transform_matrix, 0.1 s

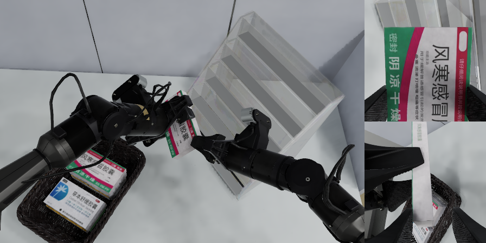R 282 -74 287, 52 70 -50, 13 -64 -76, 40. L 339 -18 277, 40 -55 -73, 22 -72 66, 70. Camera -20 -7 897, 50 -3 -86, 1 -100 4
right matrix: 0.846 0.129 0.517 0.282 -0.329 -0.638 0.696 -0.074 0.420 -0.759 -0.497 0.287; gripper: 0.040
left matrix: 0.889 0.217 0.402 0.339 0.424 -0.719 -0.550 -0.018 0.170 0.660 -0.732 0.277; gripper: 0.070

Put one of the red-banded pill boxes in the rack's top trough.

right matrix: 0.828 0.141 0.543 0.292 -0.346 -0.634 0.692 -0.065 0.442 -0.760 -0.476 0.292
left matrix: 0.889 0.217 0.403 0.339 0.425 -0.719 -0.550 -0.018 0.170 0.661 -0.731 0.276; gripper: 0.069
